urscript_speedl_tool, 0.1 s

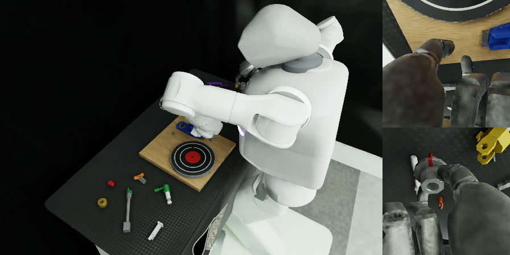R 311 998 1331, -4 100 -5, 92 2 -39, 26, tips -42 -79 196, -39 -113 195, -21 -77 97, -3 -80 91, 17 -87 79. L 103 991 919, -10 100 1, -3 -1 100, 19, tips -42 87 193, -41 112 193, -20 80 101, 0 82 92, 19 85 84. Camera 1086, 1 71 70, 100 -1 0

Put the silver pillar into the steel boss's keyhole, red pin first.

speedl(in_tool([-0.234, -0.138, 0.020, 0.02, -0.26, -0.38]), a=5) # right
rq_move(255) # right
set_thumb([0.000, 0.000, 0.000]) # right
set_index([0.000, 0.000, 0.000]) # right
set_middle([0.000, 0.000, 0.000]) # right
set_ring([0.000, 0.000, 0.000]) # right
set_little([0.000, 0.000, 0.000]) # right
speedl(in_tool([0.016, -0.069, -0.032, -0.06, 0.06, -0.07]), a=5) # left
rq_move(205) # left
set_thumb([0.000, 0.000, 0.000]) # left
set_index([0.000, 0.000, 0.000]) # left
set_middle([0.000, 0.000, 0.000]) # left
set_ring([0.000, 0.000, 0.000]) # left
set_little([0.000, 0.000, 0.000]) # left
